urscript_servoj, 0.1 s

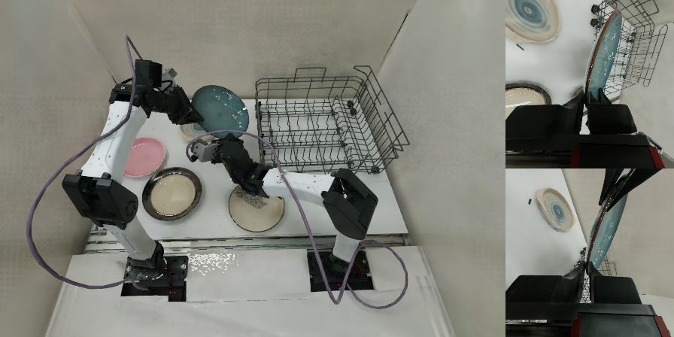R joints 57 105 70 21 32 -58, 379 61 227, 89 40 -20, 33 -31 89, 7. L joints -9 102 109 -56 24 -34, 418 155 282, 53 -49 -69, 10 -78 62, 7. Camera -116 0 857, 51 -3 -86, -3 -100 1
servoj([0.9889, 1.8253, 1.2268, 0.3589, 0.5584, -1.0184]) # right
rq_move(234) # right
servoj([-0.1493, 1.7811, 1.8985, -0.9737, 0.4208, -0.5991]) # left
rq_move(232) # left

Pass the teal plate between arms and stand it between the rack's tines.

servoj([0.9869, 1.8480, 1.2539, 0.3640, 0.5539, -1.0086]) # right
rq_move(255) # right
servoj([-0.1483, 1.7845, 1.9033, -0.9746, 0.4228, -0.5977]) # left
rq_move(255) # left
